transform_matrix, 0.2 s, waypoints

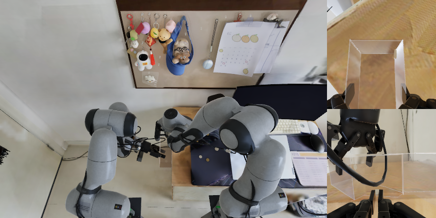R 406 0 13, 2 1 -100, 100 -9 2, 10. L 351 40 -73, -30 -91 -29, 69 1 -72, 81. Camera -116 24 1159, 56 1 -83, -2 -100 -3
right matrix: 0.091 0.996 0.024 0.406 0.996 -0.092 0.008 0.000 0.010 0.023 -1.000 0.013; gripper: 0.010
left matrix: -0.661 0.690 -0.295 0.351 0.415 0.009 -0.910 0.040 -0.625 -0.724 -0.292 -0.073; gripper: 0.081

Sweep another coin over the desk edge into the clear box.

right matrix: 0.090 0.996 0.000 0.409 0.996 -0.090 0.005 0.016 0.005 0.000 -1.000 0.021
left matrix: -0.660 0.691 -0.295 0.351 0.415 0.007 -0.910 0.039 -0.627 -0.723 -0.291 -0.073; gripper: 0.042
